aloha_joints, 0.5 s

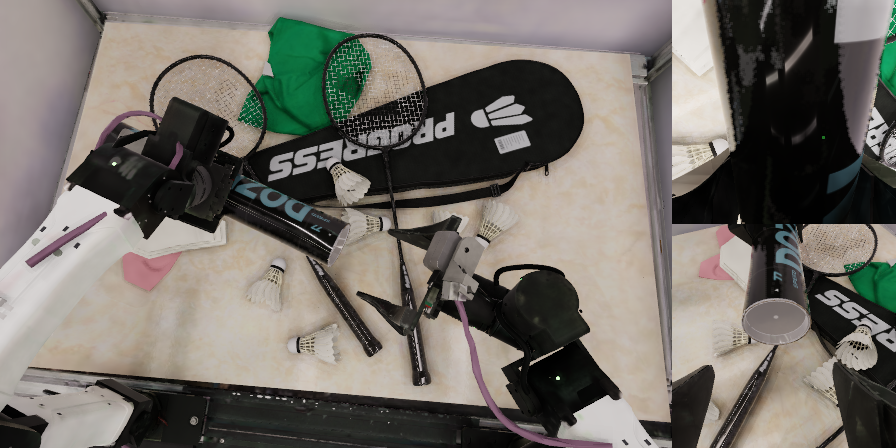R joints 31 63 31 22 -36 -7, 248 -45 217, 37 92 -15, 93 -37 -1, 87. L joints -19 92 77 -55 -17 -91, 351 202 150, 38 17 -91, 90 -30 32, 62. Camera 149 3 776, 25 3 -97, 10 -99 -1
[-0.337, 1.611, 1.339, -0.962, -0.292, -1.580, 0.71, 0.543, 1.108, 0.548, 0.384, -0.636, -0.124, 1.00]

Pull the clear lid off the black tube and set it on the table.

[-0.337, 1.611, 1.339, -0.962, -0.292, -1.580, 0.23, 0.614, 1.295, 0.567, 0.545, -0.584, -0.124, 1.00]
